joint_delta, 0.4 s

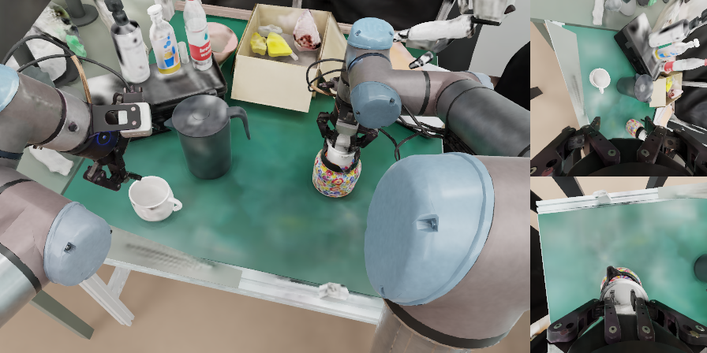R joints 87 -72 99 -116 -90 17, 588 -204 138, 0 0 -100, 34 94 0, 34. L joints 61 -114 125 -134 -96 87, 435 188 318, 41 -34 -84, 78 -35 52, 87. Camera -3 -7 858, 58 -2 -82, -1 -100 1

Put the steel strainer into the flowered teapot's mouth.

R500520521461498500518 L500500500500500500501
